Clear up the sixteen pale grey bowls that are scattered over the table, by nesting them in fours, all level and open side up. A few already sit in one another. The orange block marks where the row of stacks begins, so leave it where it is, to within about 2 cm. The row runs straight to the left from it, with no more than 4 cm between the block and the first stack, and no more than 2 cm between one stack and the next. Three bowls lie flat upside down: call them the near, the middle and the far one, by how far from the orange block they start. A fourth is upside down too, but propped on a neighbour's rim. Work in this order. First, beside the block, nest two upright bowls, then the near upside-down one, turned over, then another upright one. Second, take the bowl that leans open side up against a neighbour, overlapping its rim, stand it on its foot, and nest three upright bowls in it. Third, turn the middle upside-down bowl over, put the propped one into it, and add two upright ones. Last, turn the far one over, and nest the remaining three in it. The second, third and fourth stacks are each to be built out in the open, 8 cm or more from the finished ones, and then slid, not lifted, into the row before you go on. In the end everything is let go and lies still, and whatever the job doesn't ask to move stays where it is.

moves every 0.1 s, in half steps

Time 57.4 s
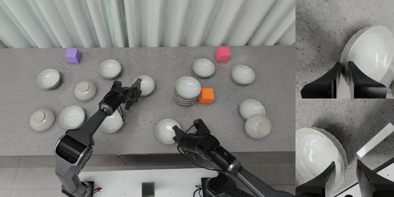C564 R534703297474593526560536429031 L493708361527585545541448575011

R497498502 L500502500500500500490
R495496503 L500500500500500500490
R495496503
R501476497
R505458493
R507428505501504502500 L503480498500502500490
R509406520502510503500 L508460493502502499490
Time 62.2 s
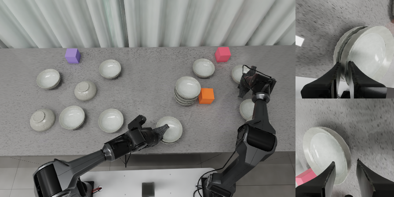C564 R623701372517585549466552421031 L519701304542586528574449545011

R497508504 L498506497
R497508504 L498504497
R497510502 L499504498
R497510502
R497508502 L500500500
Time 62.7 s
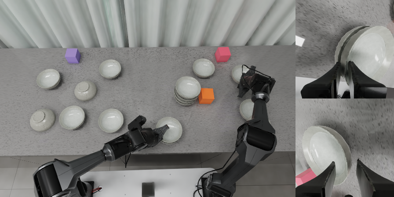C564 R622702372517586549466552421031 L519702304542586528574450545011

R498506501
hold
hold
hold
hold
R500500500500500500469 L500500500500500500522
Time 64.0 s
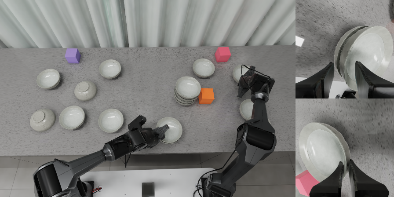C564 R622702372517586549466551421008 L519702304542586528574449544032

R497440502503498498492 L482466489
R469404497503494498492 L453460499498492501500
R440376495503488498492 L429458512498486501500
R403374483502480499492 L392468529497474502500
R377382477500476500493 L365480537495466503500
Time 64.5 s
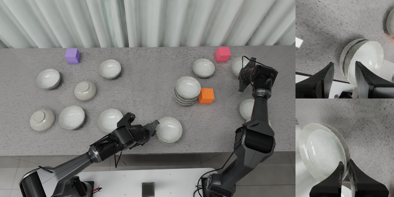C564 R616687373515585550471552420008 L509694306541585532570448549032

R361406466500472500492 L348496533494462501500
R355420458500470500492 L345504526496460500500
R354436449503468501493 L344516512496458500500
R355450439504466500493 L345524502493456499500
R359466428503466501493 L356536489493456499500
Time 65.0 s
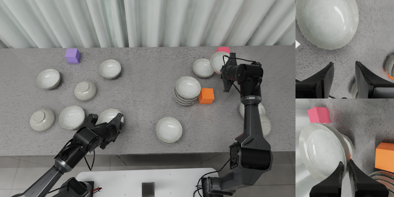C564 R582669364501584555493555417008 L472693313530584545548447570032

R361476420502464499493 L367546481493456499500
R367486410500462500493 L406548484493466499500
R372496402497462499493 L438546491495476498500
R382508392495460498493 L472532500495488498500
R390518385493460499493 L492520502
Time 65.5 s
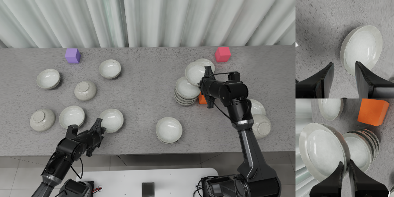C564 R554665343485583554516556419008 L455699310521585549532447579032

R402530379490460499493 L500514504
R410540374489458497493 L502512503
R425554368488458495493 L504512503
R435564364488456495493 L504512503
R450576370490458494493 L504512503
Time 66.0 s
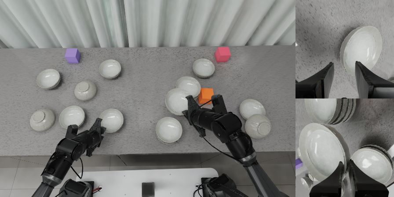C564 R538670313470584545541554426008 L455699310521585549532447579032

R461582377493460495493 L501512502
R474576414495470496493 L501508502
R483566445495480496493 L500504500
R489546481495490496493
R490530499495496496493
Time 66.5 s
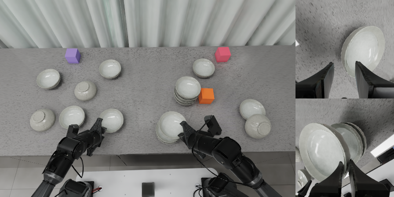C564 R535680297463585538554553435008 L455700311521586547532448580032

R491522508495498496493
R491520508495498496493
R492522507494498494493
R492522507494498494493
R492520507494498494493
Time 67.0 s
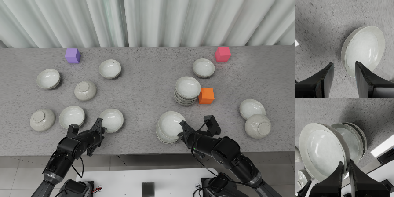C564 R535680297463585538554553435008 L455700311521586547532448580032

R494516506495498496493
R497510502
R500504500
hold
hold
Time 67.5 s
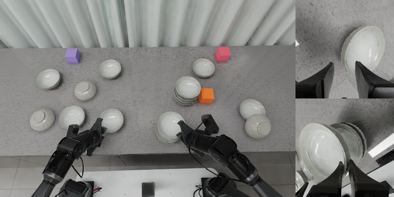C564 R534682298464586536556551435008 L455700311521586547532448580032

hold
hold
hold
R495524498503502496493 L503518510
R489546497505502493493 L505534518502502499500
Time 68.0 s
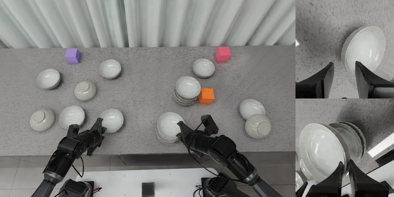C564 R533684297465586536557550435008 L455702311521586547532449580032

R491554500506502494493 L508540523
R498550505505502497493 L509536525
R499528507 L507520517
R501510506 L503508510
R504506503
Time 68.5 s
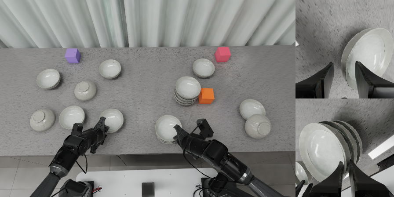C564 R532691297465586538556551435008 L456707314522586547532448579032

R505506502
R505506502
R508506502
R507506501
R506504499
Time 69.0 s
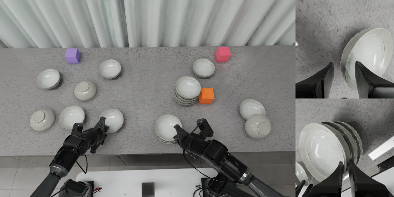C564 R532691297466586539557552436008 L456708314522585547532448579032

R503504498
R503504498
R503504498
R503504498
R503504498
R503504498
R503504498
R503504498
R503502498
R503502498
R502502499
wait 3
R502502499499502498540 L500500500500500500468
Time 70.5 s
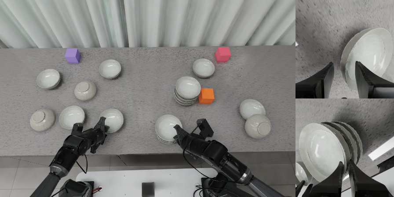C564 R532692297467586539557551436013 L456708314522585547532448579025

R502502499499502498540 L500500500500500500468
R498498501501500502540 L500500500500500500484
R491488505505498504527 L500500500500500500490
R490488506505498504513 L500500500500500500490
R490488506503498505500 L500500500500500500490
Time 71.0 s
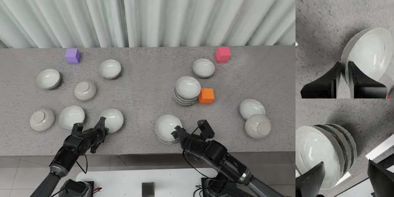C564 R534693297469587538558549434065 L456708314522585547532448579011

R491490505503498505500
R491490505
R495492503
R502478495 L505478502
R510464485 L512456505502502499490
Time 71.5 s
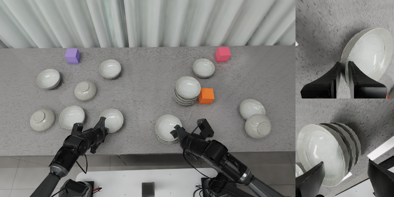C564 R533691297467586539557551436065 L457707314522585547532448579011

R533454497501512502500 L546424513503514498490
R554452513499524503500 L580402519503526498490
R587458540501544506500 L612396515503536501490
R610460557505556509500 L628400508501540502490
R620470559508560509500 L638408493501542502490
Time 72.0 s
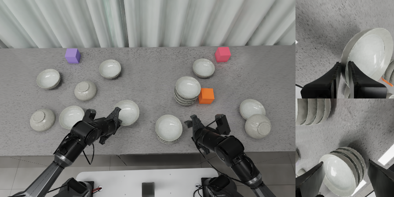C564 R547682305475584549536555425065 L477688318533584543548446569011

R618476551509558508500 L640414483501542502490
R589492532508542507500 L642424466502542499490
R561500523508528507500 L642432454502540499490
R529502511505514504500 L632452444503538498490
R510504501502506503500 L621468438503534498490
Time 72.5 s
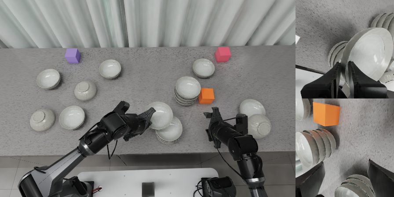C564 R563680312487581557514559420065 L509677310544585530567447551011

L582494454503524498490
R499504498 L550508470503514498490
R497502499 L520500486505506497490
R496502497 L509486495506502494490
R496502497 L503478498506500494490
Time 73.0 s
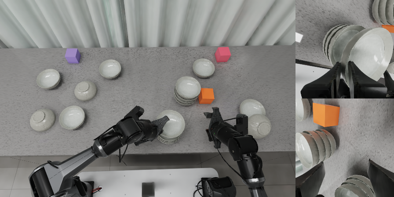C564 R563681312487581558514559420065 L518681305545586525573449546011

L502476499506498494490
L501476497506498494490
L501476497506500494490
L500476500506500494490
L500478500506500494490
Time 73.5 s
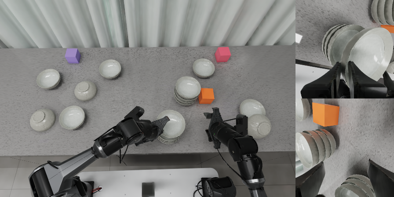C564 R563681312486580558513559420065 L518681304545585526572448545011

L500482500504500495490
L500488500
L500494500
hold
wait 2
L500514500
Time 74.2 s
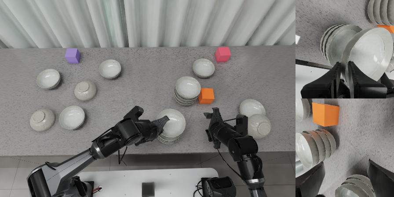C564 R563681312486580558513559420065 L518679304547584528571446544011

L500530500497500504490
L500550500
L497564499497500506490
L500560500497500506490
L500550500
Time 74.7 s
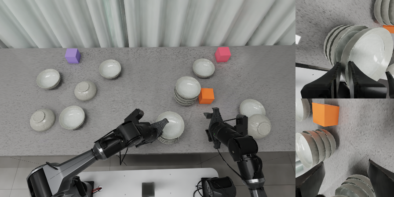C564 R563681312486580558513559420065 L518685304546585527572447545011

L500534500
L500526500
L500522500
L498520501
L497520499
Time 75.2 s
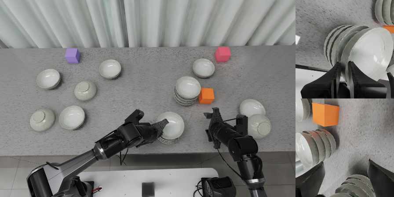C564 R563681312486580558513559420065 L518687304546584528572446544011

L497520499
L497518499
L500512500
L500506500
hold
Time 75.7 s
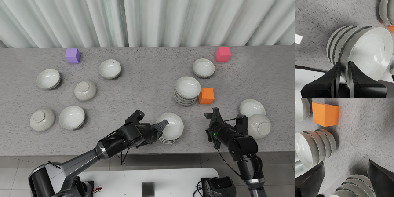C564 R563681312486580558513559420065 L518690304544586527573448545011

hold
hold
R504506479498494497500 L500500500500500500540
R510512457496490493500 L500500500500500500540
R494542423485466474500 L490482494500500500540
R477570398476446458500 L480466488500500500527
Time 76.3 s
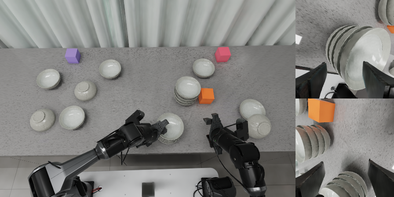C564 R561684304485582555526557422065 L518689304545585527572448545059

R459582395489422449500 L463464521506502506513
R461576410505418451500 L453468554510502513500
R478552444512440464500 L460482548509502511500
R472540463521436468500 L447494573511506519500
R461536467527422466500 L432506600515508526500
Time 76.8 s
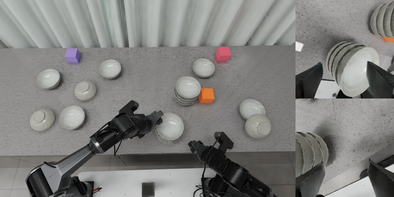C564 R551696286474584548575549455065 L511683315541585533576448540067

R438532475535408453500 L412510625516510532500
R423526486546406444500 L401514627516510532500
R413512517557428434500 L391516621511510533500
R409506542564450427500 L387516614511512533500
R430496560554480442500 L380514604509512532500
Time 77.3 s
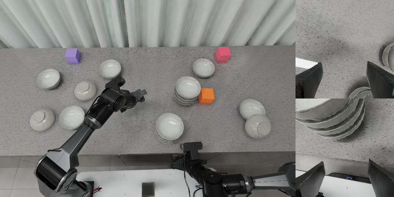C564 R533702282476580554597518516065 L490686343525588541587461530067

R454486565543500458500 L375514596506512531500
R485484554531508473500 L366514587503512530500
R504482544522508483500 L362514578503512530500
R512482534519508489500 L356514567501512530500
R515482531517506490500 L354512559500512528500
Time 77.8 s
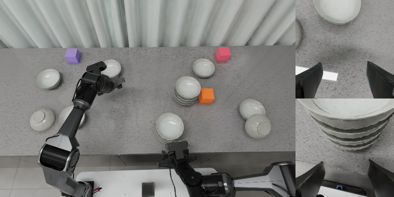C564 R527703286483578561598506519065 L462691362510589544595479523067

R517482530517506490500 L349514550497514527500
R517482530517506490500 L349514541497514527500
R517484527516506491500 L355516529495512524500
R516488521512506493500 L362518520494512522500
R511492512506506494500 L393516510494510517500
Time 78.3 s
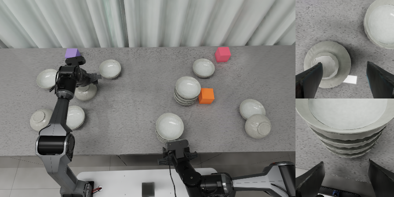C564 R528701289486574566598502518065 L431698371497591541599496516067

R507496505 L423512502495508512500
R504498503 L460502495497504506500
L484490493
L493484492
L496484493
L496484493
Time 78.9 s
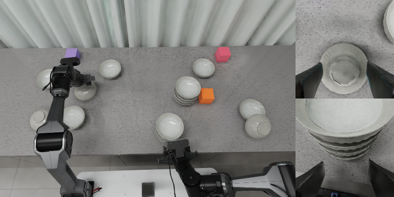C564 R528701290488574567599501517065 L424701372495592539599500513067

L498484492
L499484494
L499486494
L499488494
L499492494
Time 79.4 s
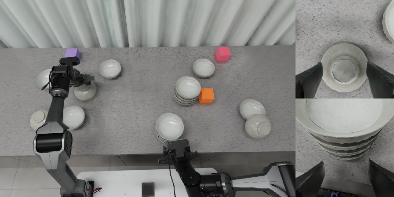C564 R528701290488574567599501517065 L424700372495592539599500513067

L498496497
hold
hold
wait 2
R498504505
R497508511499502498500
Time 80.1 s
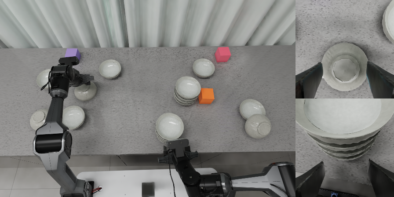C564 R529701290490574567599500515065 L424699371495592540599500513067

R493512516
R487512517497500499500
R483506523
R481500531
R481500548501496502500
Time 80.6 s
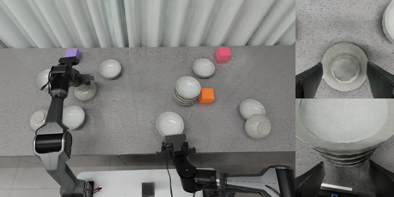C564 R527702296492575566599500512065 L424699371495592540599500513067

R482500561
R478500567500494504500
R477498568500492504500
R474496568501492506500
R473496566501492506500
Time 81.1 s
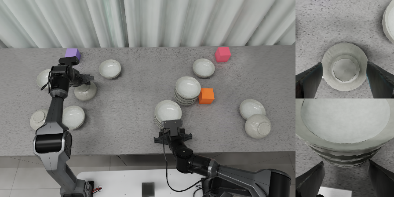C564 R526702310493574566599499511065 L424699371495592540599500513067

R471492567500492509500
R468490566501492511500
R463488565501492511500
R456486561501494513500
R456482561501494513500
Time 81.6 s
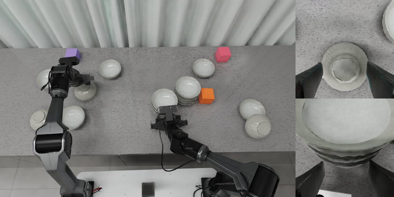C564 R522702325493574567599499512066 L424699371495592540599500513067

R459480562502494515500
R465476561504494516500
R469472559505494518500
R475472546504494516500
R478472535504494516500
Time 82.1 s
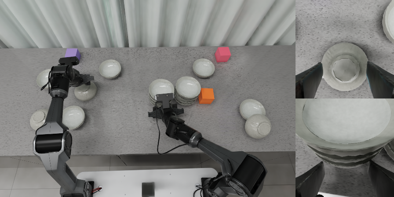C564 R520702338493574567599499512066 L424699371495592540599500513067

R479472519504494516500
R478472510504494516500
R485482486502494512500
R493488467499496507500
R491488468500496509500
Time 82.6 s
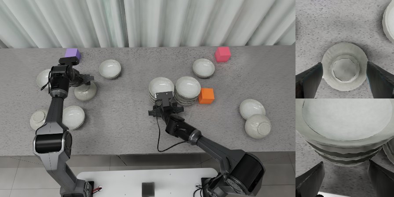C564 R521704338494575566599497513066 L424699371495592540599500513067

R493484476502498508500
R488472486505498513500
R483464491507496517500
R483466491507496517500
R484466493506496515500
